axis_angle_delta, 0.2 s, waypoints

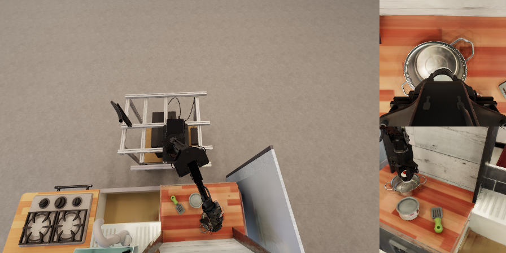R 316 155 65, 0 0 -100, 3 -100 0, 23. Camera 272 65 942, -43 1 -90, 2 100 0

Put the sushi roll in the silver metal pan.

position: 0.1 0.8 -1.4; rotation: 0.49 0.46 -0.74 0.5; gripper: 0.0
